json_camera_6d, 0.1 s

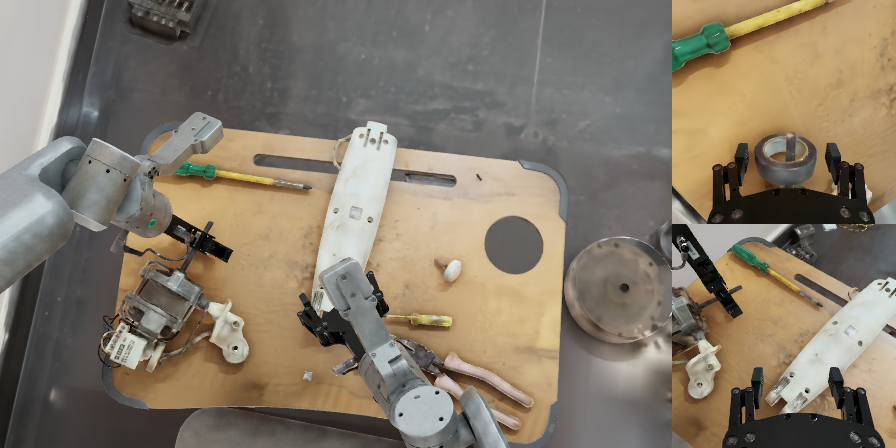R -4 81 1099, -39 -50 77, 86 -49 12, 60. L -179 24 1216, 29 26 92, 84 39 -37, 69. Camera 1222, 0 -25 -97
{"right": {"position": [-0.004, 0.081, 1.099], "rotation": [-0.312, -0.715, -0.625, 0.865, -0.486, 0.124], "gripper": 0.060}, "left": {"position": [-0.179, 0.024, 1.216], "rotation": [0.451, -0.886, 0.104, 0.844, 0.386, -0.372], "gripper": 0.069}}

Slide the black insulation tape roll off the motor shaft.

{"right": {"position": [-0.004, 0.081, 1.099], "rotation": [-0.313, -0.715, -0.624, 0.865, -0.487, 0.124], "gripper": 0.060}, "left": {"position": [-0.179, 0.024, 1.220], "rotation": [0.451, -0.885, 0.113, 0.847, 0.385, -0.367], "gripper": 0.044}}
